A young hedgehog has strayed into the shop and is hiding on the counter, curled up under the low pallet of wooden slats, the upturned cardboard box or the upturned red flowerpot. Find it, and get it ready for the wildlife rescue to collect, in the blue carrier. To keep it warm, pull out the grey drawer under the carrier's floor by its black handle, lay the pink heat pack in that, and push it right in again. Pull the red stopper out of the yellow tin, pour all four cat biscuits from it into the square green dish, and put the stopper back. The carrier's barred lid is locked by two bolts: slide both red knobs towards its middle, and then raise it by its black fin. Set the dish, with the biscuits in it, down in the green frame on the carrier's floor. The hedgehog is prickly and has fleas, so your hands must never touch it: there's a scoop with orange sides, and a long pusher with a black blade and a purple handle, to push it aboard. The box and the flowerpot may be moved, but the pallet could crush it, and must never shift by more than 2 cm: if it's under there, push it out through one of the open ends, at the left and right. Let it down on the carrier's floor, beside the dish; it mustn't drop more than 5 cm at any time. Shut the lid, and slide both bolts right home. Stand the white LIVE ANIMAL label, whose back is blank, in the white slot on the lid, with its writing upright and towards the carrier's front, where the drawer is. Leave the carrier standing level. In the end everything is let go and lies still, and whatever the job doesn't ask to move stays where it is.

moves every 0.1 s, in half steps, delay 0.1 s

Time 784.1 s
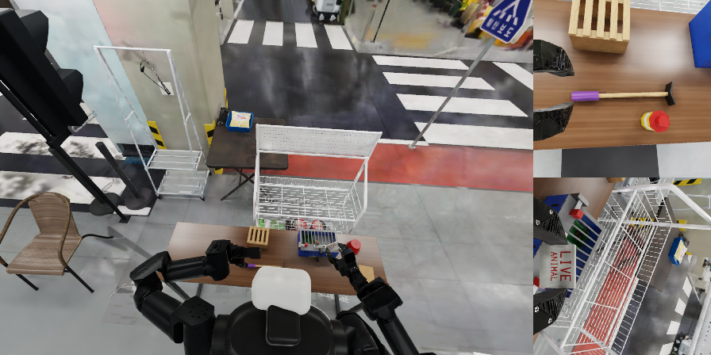C550 R592761368487544589594478525056e627730231 L486785353527594519496521402034e401714305

R472524529534526529490
R474534529533524527490
R474536531533524525490
R479546525525520521490
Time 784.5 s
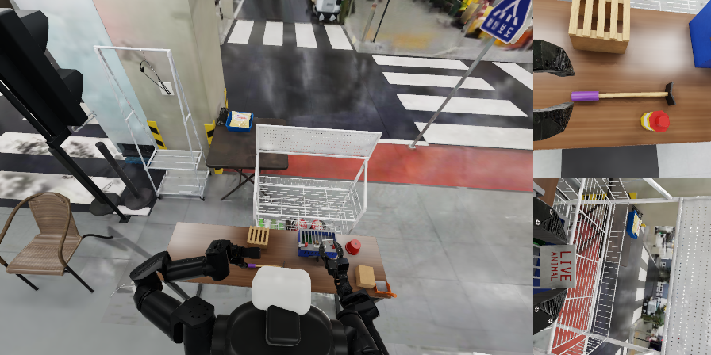C550 R589764374497520598599490506056e613741227 L486785353527594519496521402034e401714305

R480544521521516518490
R493546512513510509490
R495550505503504505490
R500530502
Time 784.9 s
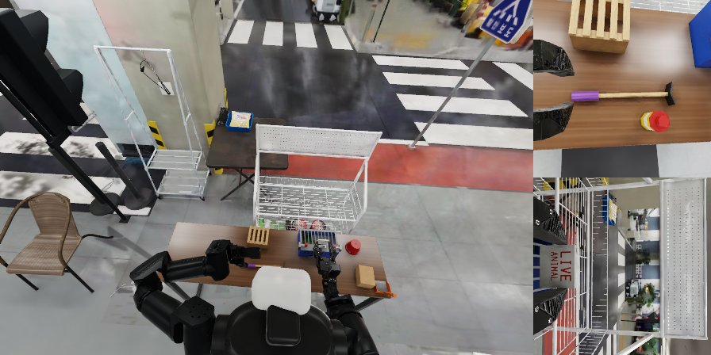C550 R586772377505507600600500495056e601750229 L486785353527594519496521402034e401714305

R500510500
hold
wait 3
R500506502
R500514502500498498490
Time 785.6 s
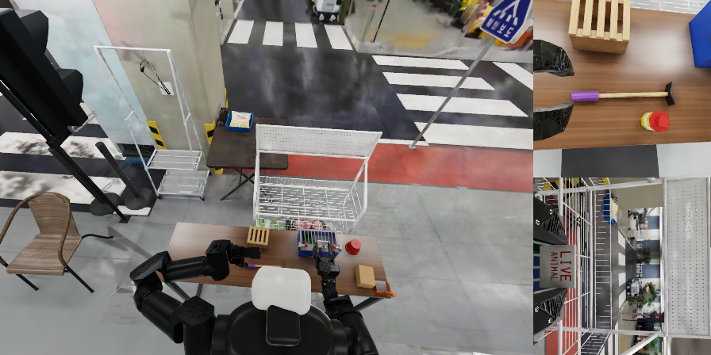C550 R586775378505507600600500495056e600751230 L486785353527594519496521402034e401714305

R500520502498498499490
R500520502496498501490
R499514502
R500510500
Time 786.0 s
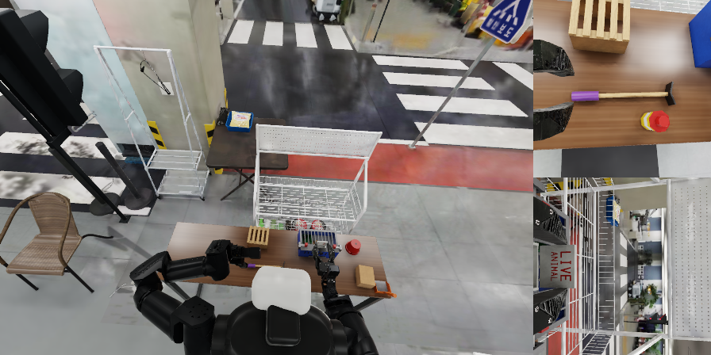C550 R586778378504509600600500496056e600751231 L486785353527594519496521402034e401714305

R500512500
R498514500e508500506
R498512500e510498506
R500512500
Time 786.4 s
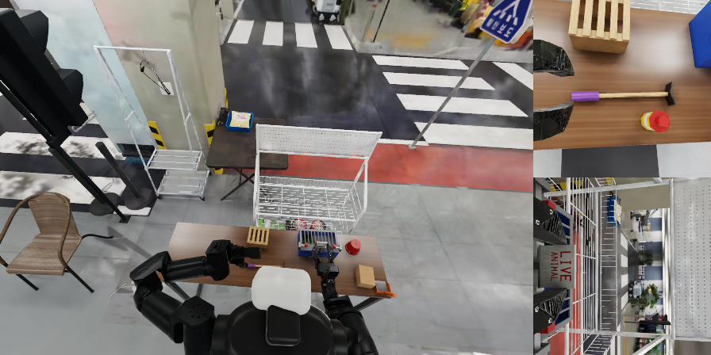C550 R586780378504509600600500496056e600751232 L486785353527594519496521402034e401714305

R500514500
R500512498
R498504499
hold
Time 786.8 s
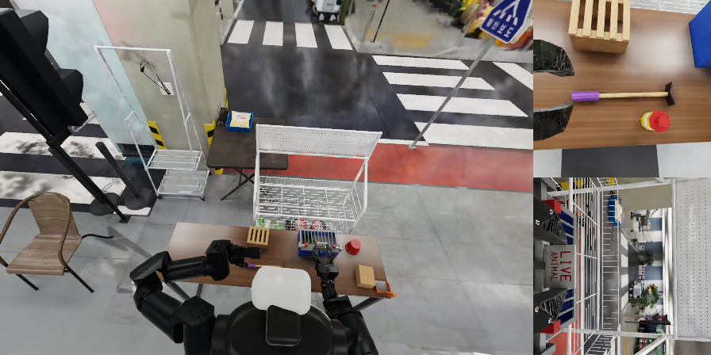C550 R586782378504509600600500496056e600751232 L486785353527594519496521402034e401714305

hold
hold
R500502500500500500519
R500502500500500500519
R500502500500500500517
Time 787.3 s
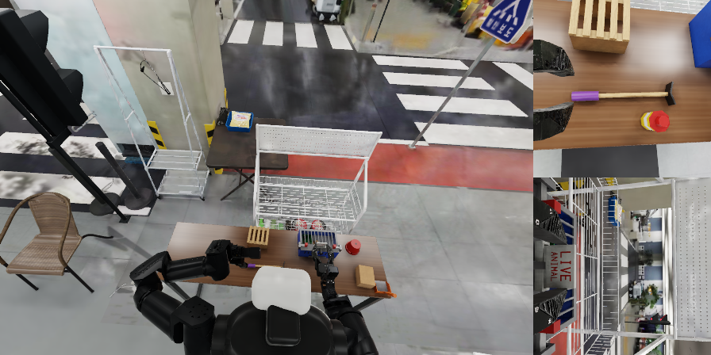C550 R586782378504509600600500496061e600751232 L486785353527594519496521402034e401714305

R500500500500500500508
hold
hold
hold
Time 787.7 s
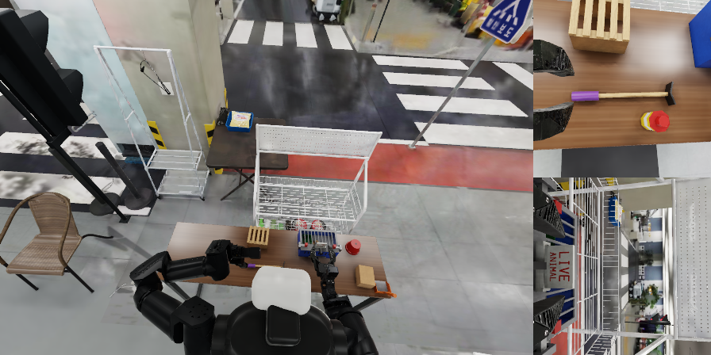C550 R586782378504509600600500496073e600751232 L486785353527594519496521402034e401714305

hold
R500494482
R497488464
R501480444
R502474438
R502476448
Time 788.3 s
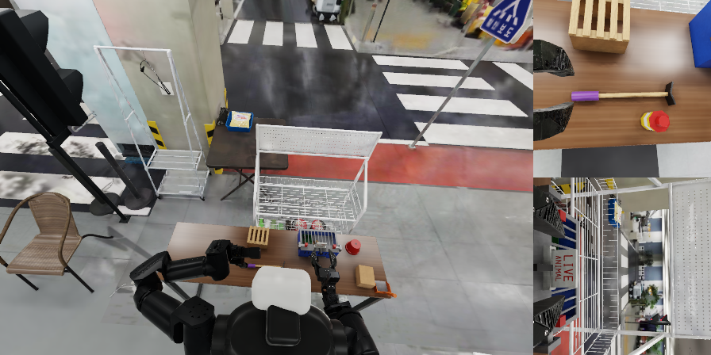C550 R585780370503509600600501497073e601747226 L486785353527594519496521402034e401714305

R501462452
R501446452
R501450461
R502462473
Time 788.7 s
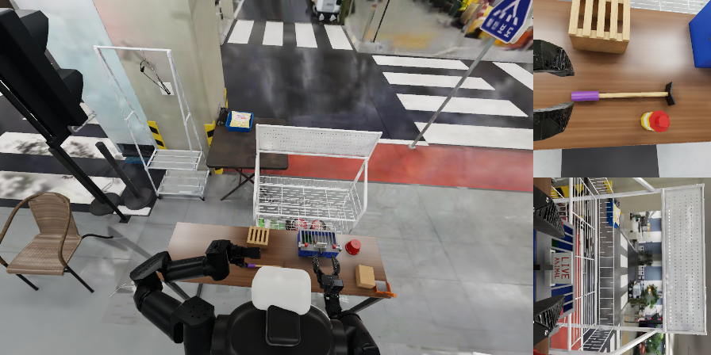C550 R585772361503509600600500497073e603740217 L486785353527594519496521402034e401714305

R503482487
R501494496
hold
hold
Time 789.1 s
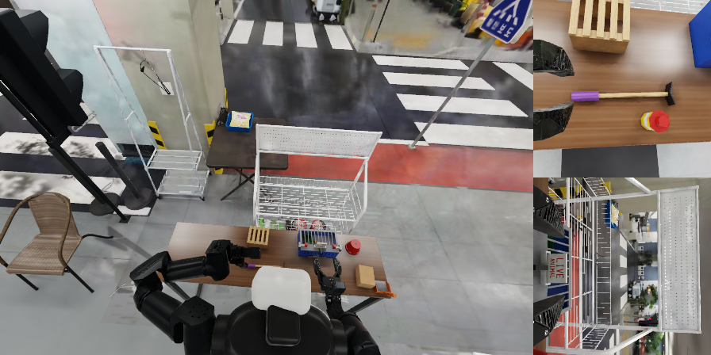C550 R585768358503509600600500497073e604737214 L486785353527594519496521402034e401714305

hold
hold
hold
hold
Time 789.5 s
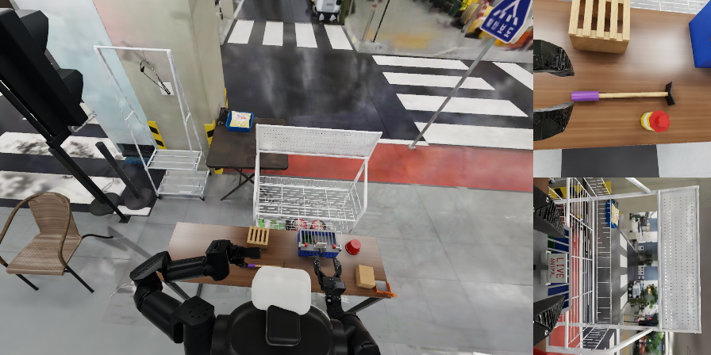C550 R585768358504509600600500496073e604737214 L486785353527594519496521402034e401714305

hold
hold
hold
hold
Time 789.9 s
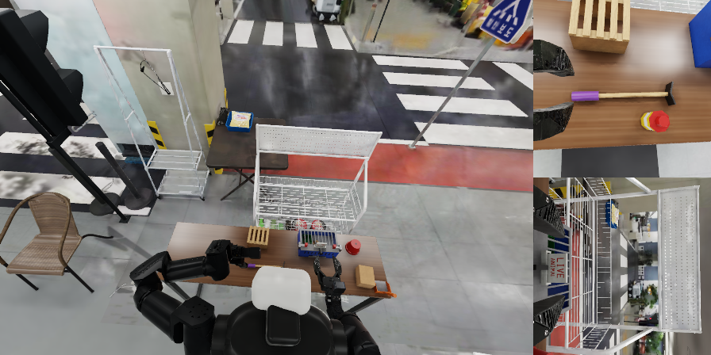C550 R585768358504509600600500496073e605737214 L486785353527594519496521402034e401714305

hold
hold
hold
hold
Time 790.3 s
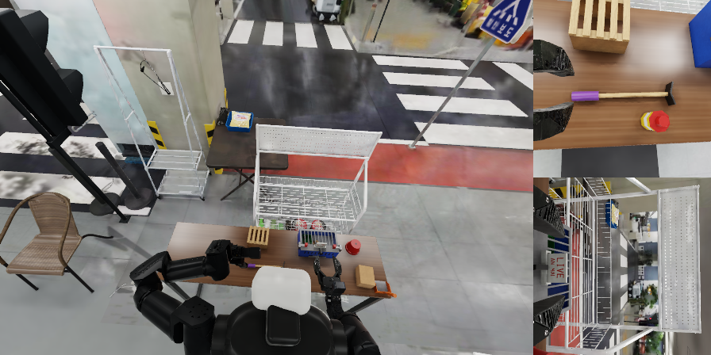C550 R585768358504509600600500496073e605737214 L486785353527594519496521402034e401714305

done
